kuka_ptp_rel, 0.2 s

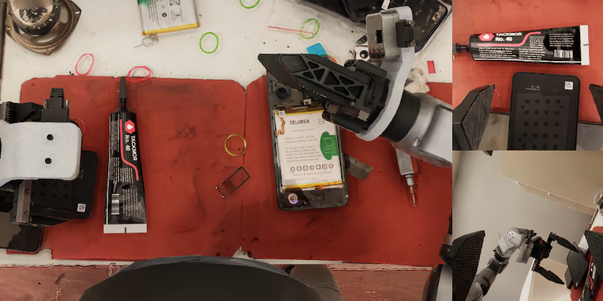R joints -26 -23 -14 11 89 76 32, 281 -49 151, 33 91 25, 33 14 -94, 82. L joints -24 89 -27 -27 -31 22 -60, 193 152 53, -1 -50 -86, -100 1 1, 81. Camera 94 -4 695, 19 0 -98, 1 -100 0

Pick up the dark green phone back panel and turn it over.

R: GRIP(82.2)
L: PTP_REL {A1 -0.73, A2 -0.60, A3 -0.86, A4 1.74, A5 2.01, A6 -3.15, A7 -2.80}
L: GRIP(81.8)
